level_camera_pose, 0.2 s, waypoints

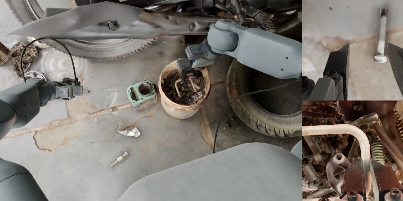R 128 1000 379, -32 94 -11, -31 1 95, 8. L -326 1122 383, 22 90 37, -5 39 -92, 33. Camera 1190, 0 96 28, 100 0 0
R532750345468594489469501595008 L418780346522590537495539408033

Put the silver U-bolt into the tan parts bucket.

R532752345468594489469501595000 L417782346522591536493538408033
